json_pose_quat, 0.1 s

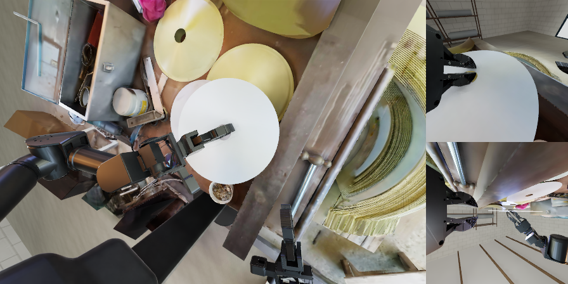R 246 -240 156, 76 65 0, 0 0 100, 27. L 353 30 151, 60 -38 -71, -60 37 -71, 11. Camera 468 -117 707, -30 28 -91, 48 -79 -40
{"right": {"position": [0.246, -0.240, 0.156], "rotation": [0.295, 0.295, 0.644, 0.641], "gripper": 0.027}, "left": {"position": [0.353, 0.030, 0.151], "rotation": [0.185, -0.451, 0.806, -0.336], "gripper": 0.011}}

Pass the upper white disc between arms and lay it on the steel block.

{"right": {"gripper": 0.028}, "left": {"position": [0.381, -0.036, 0.157], "rotation": [0.178, -0.420, 0.818, -0.350], "gripper": 0.000}}
